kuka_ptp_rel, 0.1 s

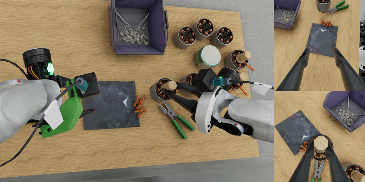R joints -71 -53 105 -14 72 -16 4, 284 -82 115, 51 60 -62, 76 -65 0, 17. L joints -93 50 -125 -6 -65 -18 -9, 263 89 140, 13 -78 -62, -99 -17 1, 40. Camera 161 202 712, 18 -33 -93, -10 -94 32

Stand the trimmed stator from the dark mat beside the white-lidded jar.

R: PTP_REL {A1 -0.18, A2 -0.60, A3 -0.27, A4 0.50, A5 0.61, A6 0.61, A7 0.02}
R: GRIP(3.0)
L: GRIP(41.2)
